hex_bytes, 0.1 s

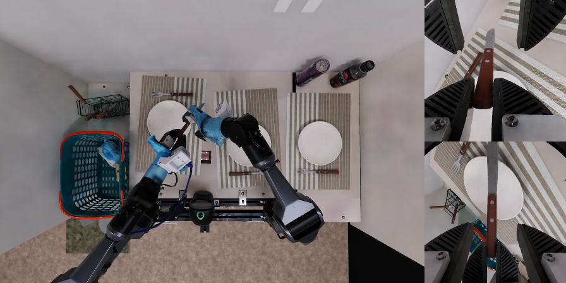R -67 586 64, -60 79 11, 56 52 -65, 56. L -115 589 34, 30 61 73, 52 53 -66, 17. Camera 761, 1 100 2, 100 -1 0

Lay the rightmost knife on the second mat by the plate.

8048058138008008096BD81380F8037FE8127FDFFF
